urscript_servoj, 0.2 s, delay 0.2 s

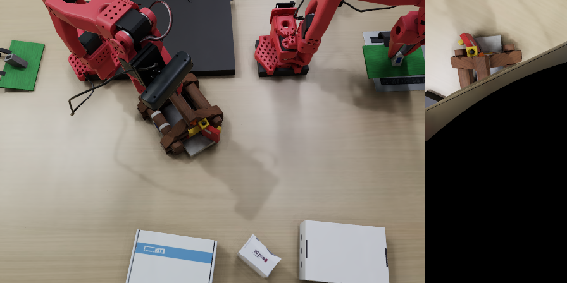R joints -52 -8 0 91 67, 121 -32 121, 8 9 -99, 44 -90 -4, 28. L joints -82 7 1 83 12, 26 400 76, 0 -2 -100, 4 -100 2, 15. Camera 408 37 641, -36 1 -93, 4 100 -1
servoj([-0.9086, -0.1339, -0.0041, 1.5812, 1.1666]) # right
rq_move(192) # right
servoj([-1.4371, 0.1164, 0.0132, 1.4513, 0.2100]) # left
rq_move(221) # left

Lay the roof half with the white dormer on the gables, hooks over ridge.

servoj([-0.7828, -0.0969, -0.0459, 1.6135, 1.1355]) # right
servoj([-1.3171, 0.0313, -0.1957, 1.6574, 0.1861]) # left
rq_move(255) # left
